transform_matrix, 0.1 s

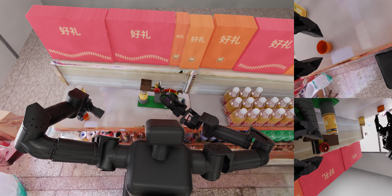R 411 -18 194, 59 79 16, 5 -24 97, 52. L 304 489 63, 11 28 -95, -94 35 -1, 60. Camera -167 46 1088, 53 3 -85, 8 -100 1
right matrix: -0.804 0.052 0.593 0.411 0.566 -0.241 0.788 -0.018 0.184 0.969 0.164 0.194; gripper: 0.052
left matrix: -0.330 -0.938 0.110 0.304 -0.896 0.348 0.277 0.489 -0.298 -0.007 -0.955 0.063; gripper: 0.060

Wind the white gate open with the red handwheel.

right matrix: -0.797 -0.004 0.603 0.409 0.580 -0.283 0.764 -0.015 0.168 0.959 0.228 0.186; gripper: 0.053
left gripper: 0.061
